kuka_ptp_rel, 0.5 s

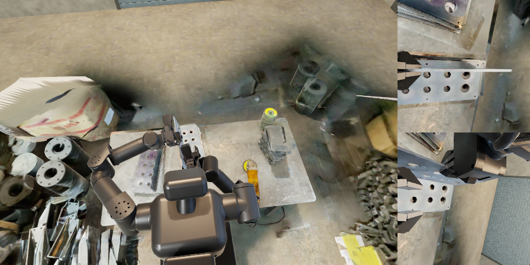R joints -12 -14 37 -138 -62 66 -84, 398 -35 226, 87 -1 -49, 10 -98 20, 33. L joints -76 39 -82 -108 146 12 75, 471 40 209, 34 -16 -93, 10 -97 20, 4. Camera -185 -43 1363, 52 -3 -85, -10 -99 -2

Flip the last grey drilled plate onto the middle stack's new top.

R: PTP_REL {A1 -0.96, A2 10.47, A3 6.84, A4 7.08, A5 8.10, A6 0.75, A7 -1.66}
R: GRIP(33.8)
L: PTP_REL {A1 -0.99, A2 0.02, A3 -3.89, A4 0.11, A5 -1.19, A6 -2.00, A7 -2.93}
L: GRIP(0.0)
